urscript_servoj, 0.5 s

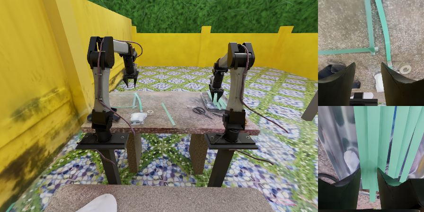R joints -8 113 84 -51 2 0, 369 -366 48, 16 -5 -99, -14 -99 3, 29. L joints -11 107 98 -62 -4 -10, 388 236 150, 32 0 -95, -1 -100 -1, 46. Camera -501 42 469, 88 0 -48, 0 -100 0
servoj([-0.1415, 1.9804, 1.4638, -0.8874, 0.0263, -0.0064]) # right
rq_move(169) # right
servoj([-0.1992, 1.8754, 1.7117, -1.0830, -0.0718, -0.1778]) # left
rq_move(120) # left

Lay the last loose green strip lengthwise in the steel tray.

servoj([-0.1504, 1.9814, 1.4931, -0.8785, 0.0024, -0.0383]) # right
rq_move(133) # right
